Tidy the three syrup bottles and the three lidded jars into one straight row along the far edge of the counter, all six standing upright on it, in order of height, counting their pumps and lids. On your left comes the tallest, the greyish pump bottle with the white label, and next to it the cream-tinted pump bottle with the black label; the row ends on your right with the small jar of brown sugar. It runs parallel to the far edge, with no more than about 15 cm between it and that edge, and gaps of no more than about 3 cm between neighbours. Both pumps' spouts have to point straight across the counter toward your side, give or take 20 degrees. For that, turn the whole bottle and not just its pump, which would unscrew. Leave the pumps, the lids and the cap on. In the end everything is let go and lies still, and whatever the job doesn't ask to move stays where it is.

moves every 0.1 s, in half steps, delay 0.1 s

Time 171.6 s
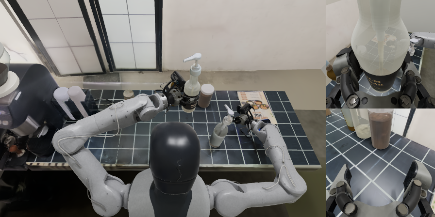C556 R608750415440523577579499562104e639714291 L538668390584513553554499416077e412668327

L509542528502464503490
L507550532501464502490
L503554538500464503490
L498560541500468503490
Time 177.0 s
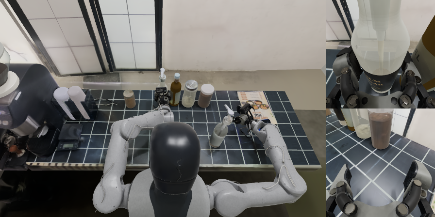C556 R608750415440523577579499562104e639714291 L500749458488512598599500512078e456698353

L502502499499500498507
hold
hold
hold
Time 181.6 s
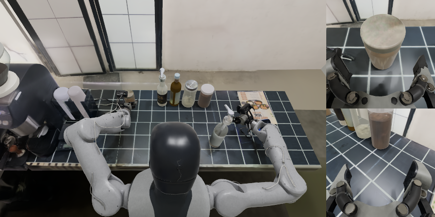C556 R608750415440523577579499562104e639714291 L441756446496537593600501504120e417677338

L503510518
L503510520
L503510520
L503510518
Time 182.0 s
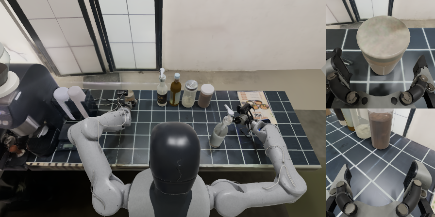C556 R608750415440523577579499562104e639714291 L441758450496537593600501504120e418679340

L505508514
L503506510
L503506510e496512505
L503506510
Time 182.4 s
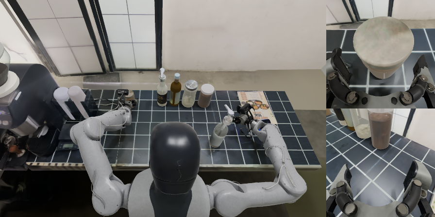C556 R608750415440523577579499562104e639714291 L442760452496537593600502504120e419681342

L501506512
L500504507
L504500505
L504500502
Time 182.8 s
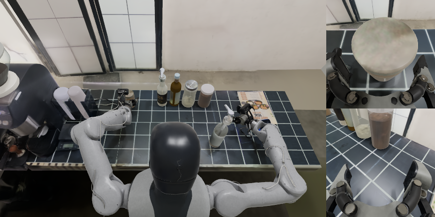C556 R608750415440523577579499562104e639714291 L441760454496537593600501504120e419683343

L504500502
L506500501
L504500502
hold
hold
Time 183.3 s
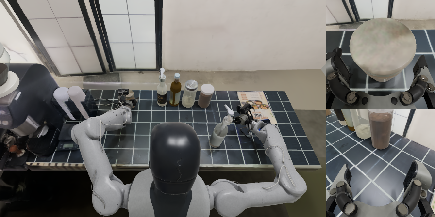C556 R608750415440523577579499562104e639714291 L442760454496537593600501504120e419683343

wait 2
L500500500500500500460
L500500500500500500460
L500500500500500500462
L500500500500500500481
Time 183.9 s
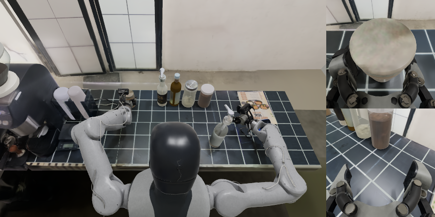C556 R608750415440523577579499562104e639714291 L442760454496537593600501504084e419683343

L500500500500500500491
L500500500500500500491
L500500500500500500491
L500488500
L500476500
L500460500
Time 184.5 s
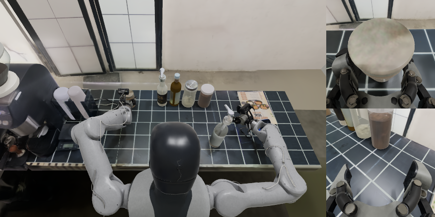C556 R608750415440523577579499562104e639714291 L442760454496537593600501504079e419682342

L497450502
L497464502
L496484501
L496496498
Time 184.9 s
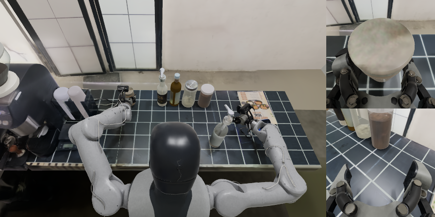C556 R608750415440523577579499562104e639714291 L443754454496537593600501503079e419679340

L496496501
L497494502
L497494502
L497494502
L497496502
